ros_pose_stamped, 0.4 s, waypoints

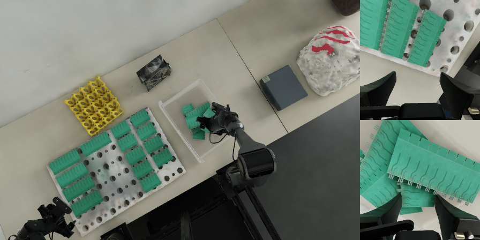R 241 -304 35, 6 23 -97, -75 -63 -20, 59. L 203 407 128, -1 -1 -100, -92 -38 1, 82. Camera 194 -121 1111, 13 -8 -99, -48 -88 0
right_pose: {position: {x: 0.2410, y: -0.3043, z: 0.0348}, orientation: {x: -0.904, y: 0.411, z: 0.021, w: 0.119}}
right_gripper: {position: 0.0594}
left_pose: {position: {x: 0.2028, y: 0.4067, z: 0.1280}, orientation: {x: 0.831, y: -0.556, z: -0.003, w: 0.006}}
left_gripper: {position: 0.0819}

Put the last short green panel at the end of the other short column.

right_pose: {position: {x: 0.2445, y: -0.2821, z: 0.0413}, orientation: {x: -0.904, y: 0.409, z: 0.022, w: 0.119}}
right_gripper: {position: 0.0187}
left_pose: {position: {x: 0.2030, y: 0.4066, z: 0.1280}, orientation: {x: 0.831, y: -0.556, z: -0.002, w: 0.006}}
left_gripper: {position: 0.0818}
